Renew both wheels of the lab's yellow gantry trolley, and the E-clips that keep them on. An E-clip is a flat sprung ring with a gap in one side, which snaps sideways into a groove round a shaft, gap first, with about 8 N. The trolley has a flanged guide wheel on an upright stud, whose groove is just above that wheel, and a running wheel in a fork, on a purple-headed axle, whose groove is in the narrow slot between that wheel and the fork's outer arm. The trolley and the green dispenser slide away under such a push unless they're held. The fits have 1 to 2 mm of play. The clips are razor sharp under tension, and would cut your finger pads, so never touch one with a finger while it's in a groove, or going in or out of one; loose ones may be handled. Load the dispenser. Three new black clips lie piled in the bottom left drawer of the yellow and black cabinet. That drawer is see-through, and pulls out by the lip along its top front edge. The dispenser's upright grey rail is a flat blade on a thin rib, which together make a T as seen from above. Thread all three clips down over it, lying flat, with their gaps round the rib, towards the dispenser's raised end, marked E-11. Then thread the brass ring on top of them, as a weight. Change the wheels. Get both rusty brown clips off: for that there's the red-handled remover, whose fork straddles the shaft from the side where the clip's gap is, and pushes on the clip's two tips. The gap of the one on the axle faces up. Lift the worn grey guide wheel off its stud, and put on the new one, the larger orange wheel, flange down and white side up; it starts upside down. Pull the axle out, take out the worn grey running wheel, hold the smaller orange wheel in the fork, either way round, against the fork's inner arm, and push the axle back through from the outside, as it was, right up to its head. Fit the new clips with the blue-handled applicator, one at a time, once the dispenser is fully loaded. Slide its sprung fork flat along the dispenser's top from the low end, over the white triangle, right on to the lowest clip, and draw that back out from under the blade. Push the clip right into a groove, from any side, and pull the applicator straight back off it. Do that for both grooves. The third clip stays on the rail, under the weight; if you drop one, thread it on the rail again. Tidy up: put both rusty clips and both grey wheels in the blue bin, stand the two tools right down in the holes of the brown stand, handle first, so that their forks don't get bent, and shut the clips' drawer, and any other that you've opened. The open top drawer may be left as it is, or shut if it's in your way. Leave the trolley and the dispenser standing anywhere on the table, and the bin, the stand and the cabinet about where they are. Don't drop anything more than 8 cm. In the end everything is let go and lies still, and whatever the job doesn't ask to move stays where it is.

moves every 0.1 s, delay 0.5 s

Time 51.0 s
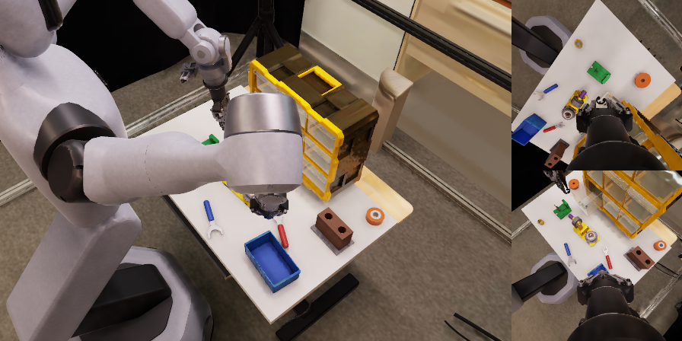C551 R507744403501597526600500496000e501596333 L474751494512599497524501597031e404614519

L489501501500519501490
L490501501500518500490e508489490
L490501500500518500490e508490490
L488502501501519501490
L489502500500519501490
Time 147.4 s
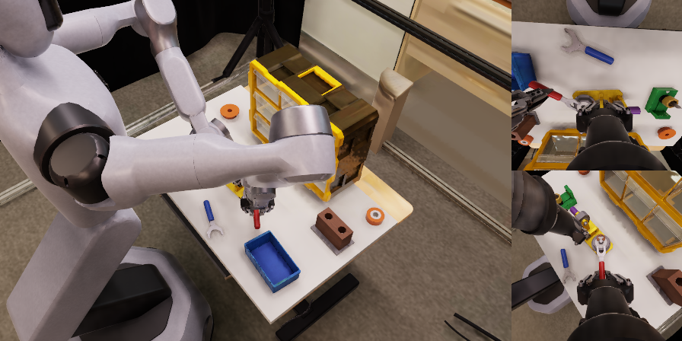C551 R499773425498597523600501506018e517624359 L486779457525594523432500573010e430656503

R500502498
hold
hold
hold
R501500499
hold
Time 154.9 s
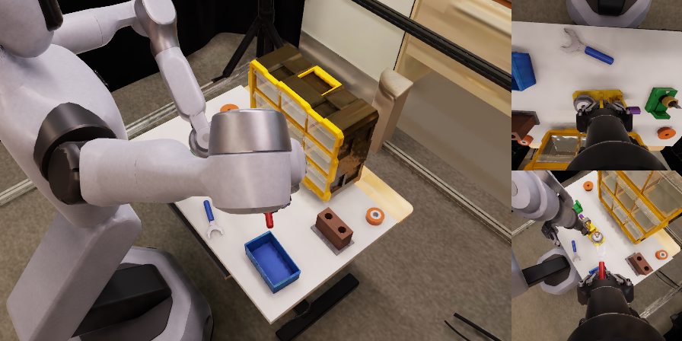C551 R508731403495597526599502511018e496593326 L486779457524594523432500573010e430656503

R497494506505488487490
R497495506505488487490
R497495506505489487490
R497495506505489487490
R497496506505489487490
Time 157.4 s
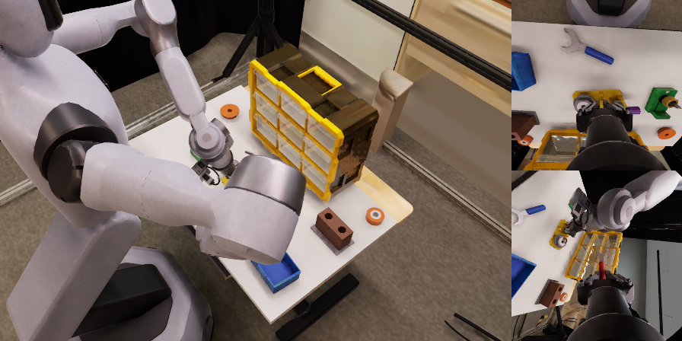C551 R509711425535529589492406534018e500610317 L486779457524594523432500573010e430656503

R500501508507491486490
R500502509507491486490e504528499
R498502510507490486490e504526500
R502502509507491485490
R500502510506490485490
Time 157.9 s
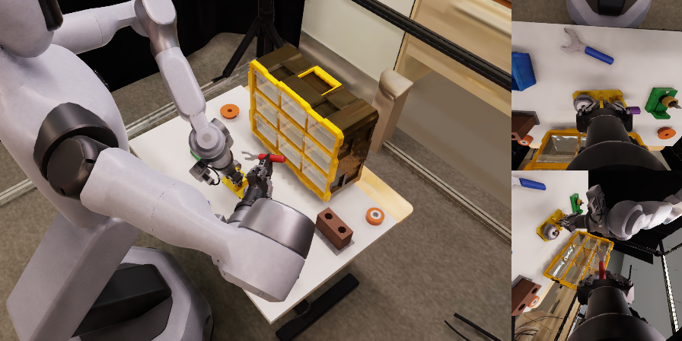C551 R507710430523508597462409517018e503625314 L486779457524594523432500573010e430656503

R498503511506489485490e508517513
R497502511506489485490e506518510
R499502511505490485490
R498503513505489485490
R497503514505489485490e506514513
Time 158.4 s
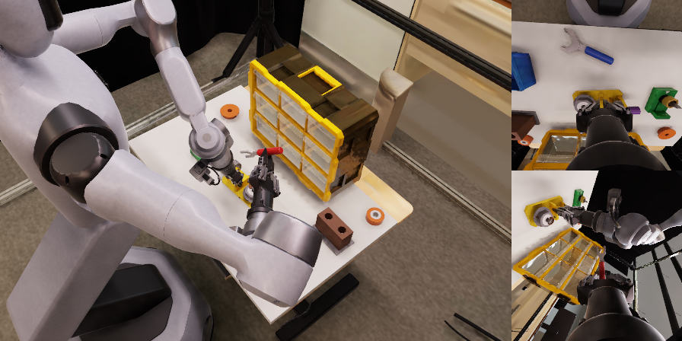C551 R506710435504491600439421496018e508636318 L486779457524594523432500573010e430656503

R497505514503489484490e503514508
R499504514503490485490
R497504516502489485490
R495505517501488485490
R495505518499488485490
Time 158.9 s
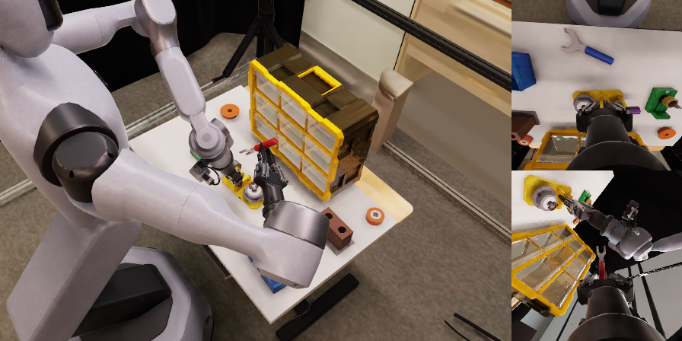C551 R502710441479484596423442473018e512642327 L486779457524594523432500573010e430656503

R495505520498488485490e505499517
R494507521496487486490e505499516
R495508522495488488490
R492509524493488489490
R491511524491488489490
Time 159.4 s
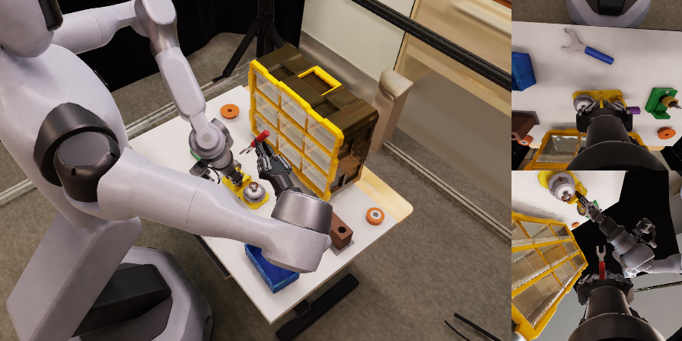C551 R499713449455491589418464455018e515644335 L486779457524594523432500573010e430656503

R489515525489489491490e504495530
R489518527488490493490e503500532
R492511520493493496490
R491514518498497499490
R490522519
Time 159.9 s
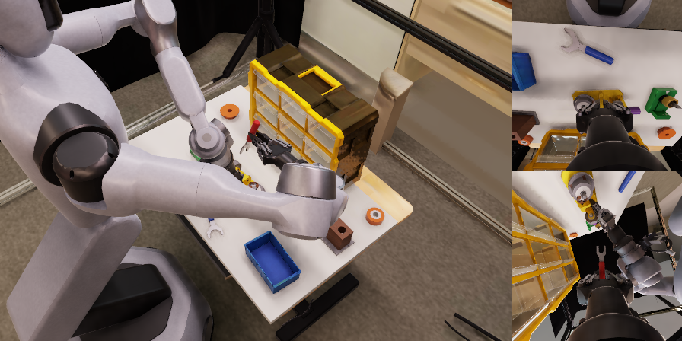C551 R494719460436513575424475440018e518642348 L486779457524594523432500573010e430656503

R485525521
R491516514
R494513510
R495515509
R492515508
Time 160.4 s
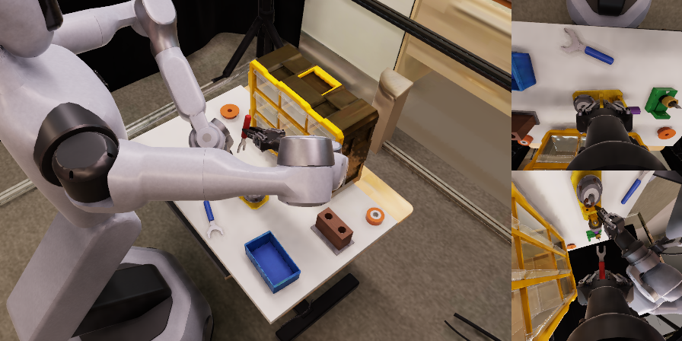C551 R488728470430526566429473435018e519642361 L486779457524594523432500573010e430656503

R494512507
R496508506
R497507503
R498507501
R498508500
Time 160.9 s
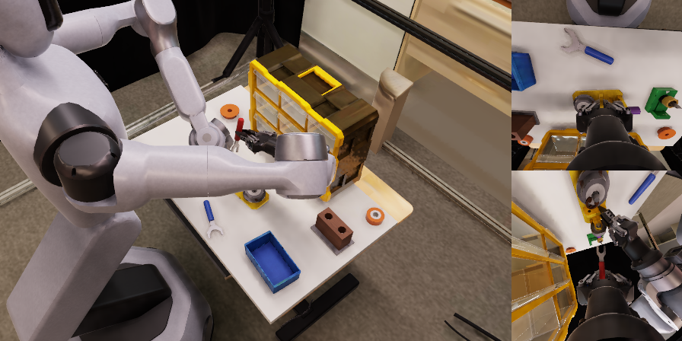C551 R485736475430526566429472435018e519648368 L486779457524594523432500573010e430656503

R498508500
R498508500
R499506500
R499503500
hold
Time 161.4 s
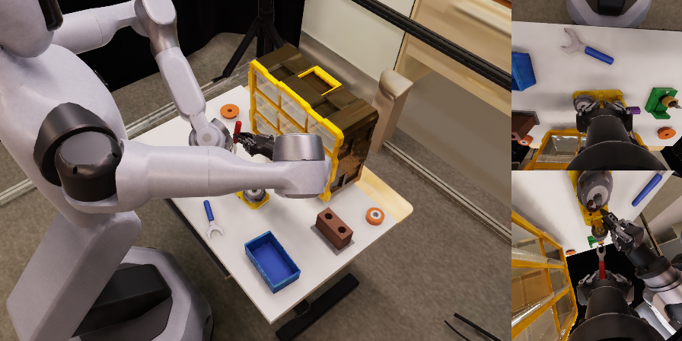C551 R483740477430526566429472435018e518652370 L486779457524594523432500573010e430656503

hold
hold
R498504500499499498490
R498507499498499497490
R498505499
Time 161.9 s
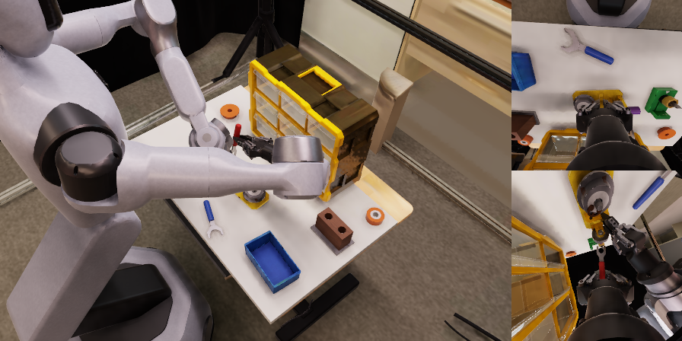C551 R483742476430526567429472436018e518653371 L486779457524594523432500573010e430656503

R499505499498500498490
R498507498497499497490
R498505498498499497490
R500503499
R501502499
R501501499
hold
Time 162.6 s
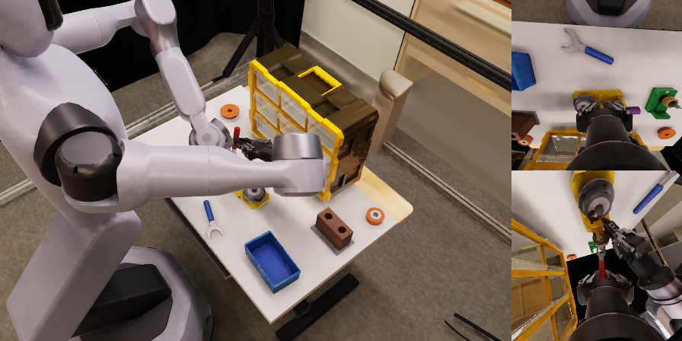C551 R482746476430531565428474436018e518652372 L486779457524594523432500573010e430656503

hold
hold
hold
hold
R501501499
R502501499
R502501499
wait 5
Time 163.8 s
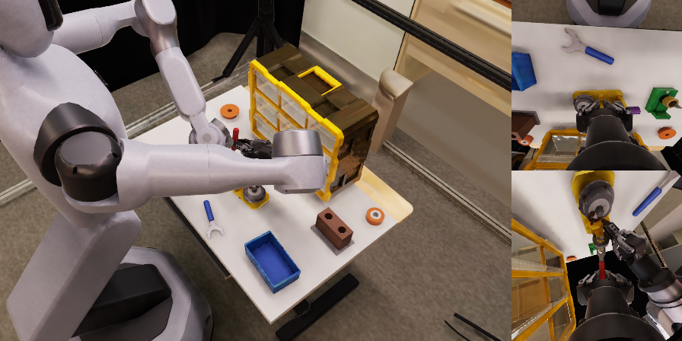C551 R482747476431533564428474436018e518651372 L487779457525594523432500573010e430656503

hold
hold
R499500500
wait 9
R499500500501500499490
R499500499502500496490
R499499499503500495490
R499498500503500496490
hold
R501499501
R501499501
R501498501
R501498501
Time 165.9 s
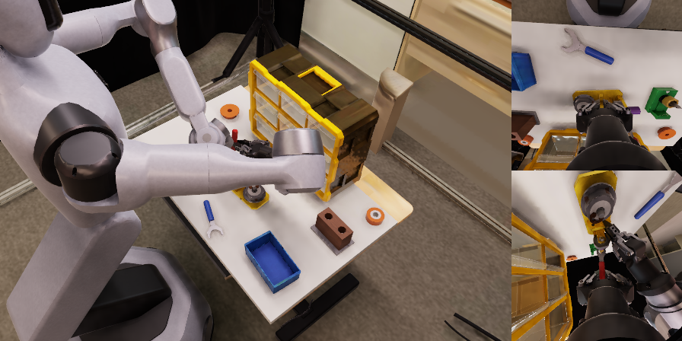C551 R481747475433534565427480435018e518650372 L486779457525594523432500573010e430656503

R502499501
R501499501
R501499501
hold
hold
hold
hold
hold
hold
hold
hold
R501499501
R501499501
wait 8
R500502500
R499505500
R498507499
R497508497
R496508497
R496509497e499510495
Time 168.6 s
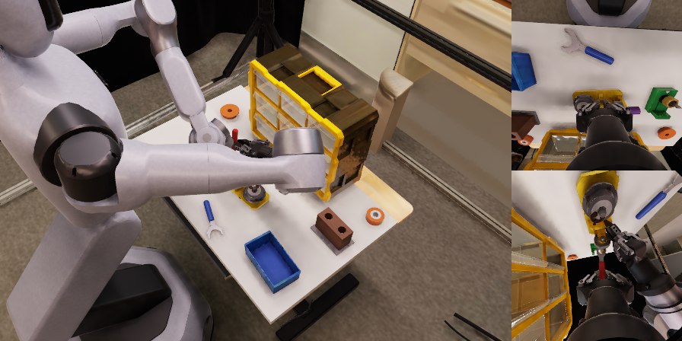C551 R481747475433535566427481435018e518650372 L487779457525594523432500573010e430656503

R496507497e500509495
R497506496
R497506496
R497506496
R497506496
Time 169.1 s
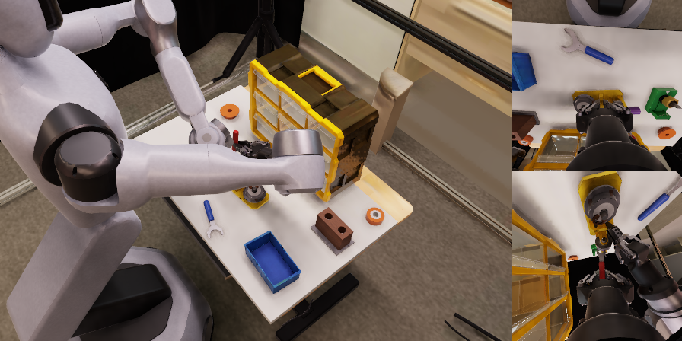C551 R481749476433534566426482435018e518651372 L486779457524594523432500573010e430656503

R497506496
R497506496
R497506496
R497506496
R497505496
R497505496
R497506496
R497506496
R498502497
R499499499
R500497500
R501494501501500500490
R501495500500500503490
R500496499499500506490
R500498499498500507490
R499499498498499507490
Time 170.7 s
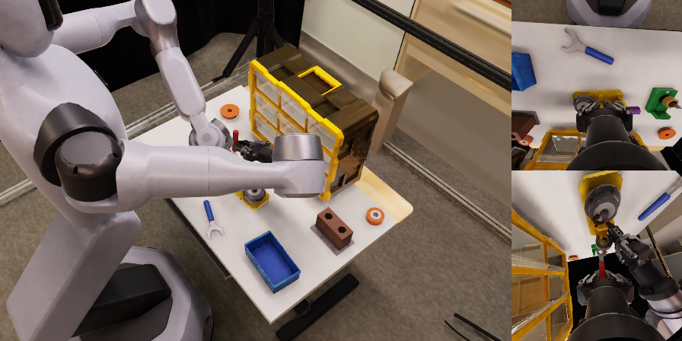C551 R482749476433535566426481435018e518652371 L487779457525594523432500573010e430656503

R499499500500499504490
hold
hold
hold
hold
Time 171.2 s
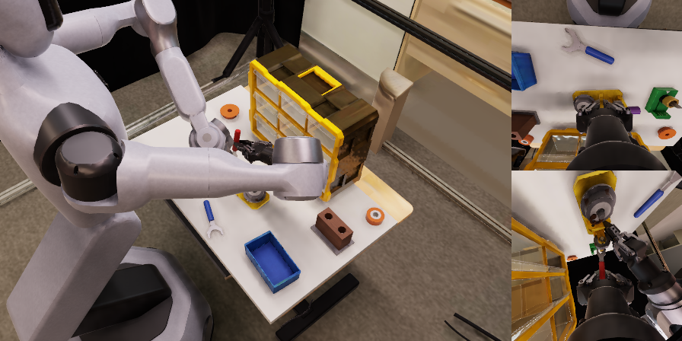C551 R482747475430530565429473435018e518654371 L487779457525594523432500573010e430656503

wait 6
R498502499
R498504498
R498506498
R498507499
R499507499
R499508498
R499507497
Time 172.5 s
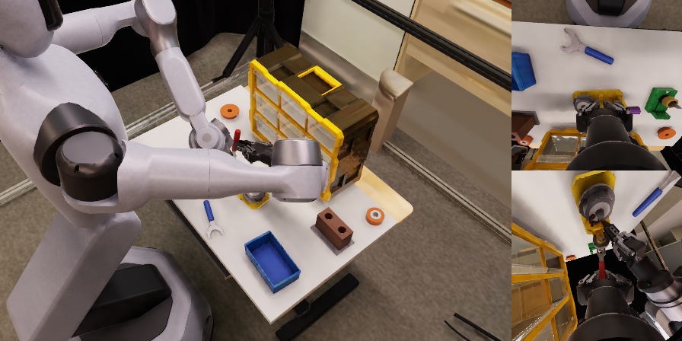C551 R482747475429529565429473435018e517656371 L486779457524594523432500573010e430656503

R499506497
R499505497
R499504498
hold
hold
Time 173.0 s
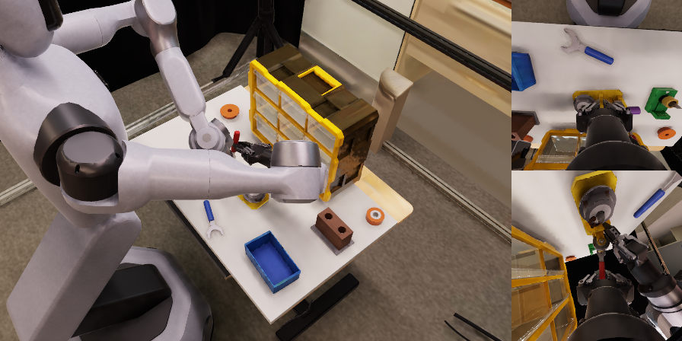C551 R482749475429528565429473435018e517657371 L486779457524594523432500573010e430656503

hold
hold
hold
R500501500 L500499500500500500514
R500503499 L500499500500500500511
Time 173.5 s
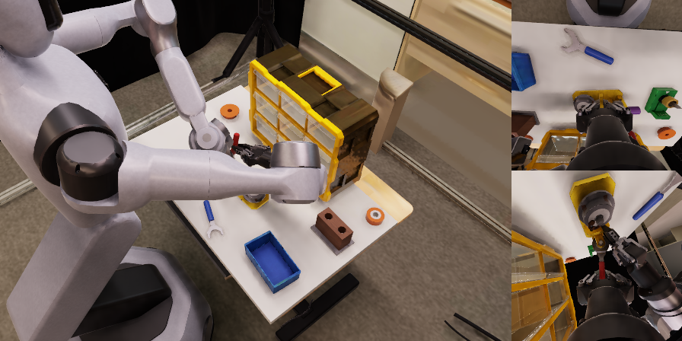C551 R481750474429529565429473435018e517658371 L486779457524594523432500573010e430655503

R502494501 L498491498500500500509
R503485502 L492485497
R507471505499500498490 L491472494
R509464507 L489463493
R509471503497500494490 L487463499
R507485496495500491490e502463496 L484468507
R505488493494499490490 L481471511
